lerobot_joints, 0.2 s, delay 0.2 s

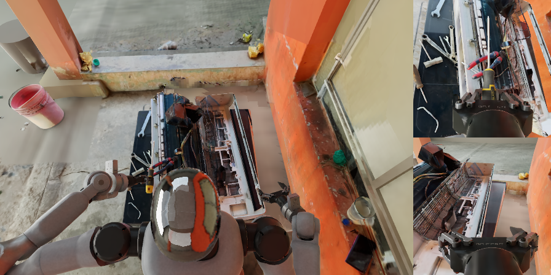R joints -122 72 71 135 21 -31 -37, 299 -340 216, 79 22 -58, 27 -96 0, 102. L joints 148 -15 -94 -137 -127 37 -29, 330 219 252, 41 -43 -80, -8 -89 44, 31. Camera -142 -33 1331, 54 -2 -84, -3 -100 0
{"right_j1.pos": -121.7, "right_j2.pos": 72.4, "right_j3.pos": 71.2, "right_j4.pos": 134.9, "right_j5.pos": 20.9, "right_j6.pos": -31.3, "right_j7.pos": -37.0, "right_grip.pos": 100, "left_j1.pos": 148.4, "left_j2.pos": -15.4, "left_j3.pos": -93.9, "left_j4.pos": -136.8, "left_j5.pos": -127.2, "left_j6.pos": 37.2, "left_j7.pos": -28.6, "left_grip.pos": 31}

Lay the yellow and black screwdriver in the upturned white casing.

{"right_j1.pos": -121.7, "right_j2.pos": 72.4, "right_j3.pos": 71.2, "right_j4.pos": 134.9, "right_j5.pos": 20.9, "right_j6.pos": -31.3, "right_j7.pos": -37.0, "right_grip.pos": 100, "left_j1.pos": 148.6, "left_j2.pos": -6.5, "left_j3.pos": -93.6, "left_j4.pos": -140.2, "left_j5.pos": -132.2, "left_j6.pos": 29.9, "left_j7.pos": -34.0, "left_grip.pos": 0}
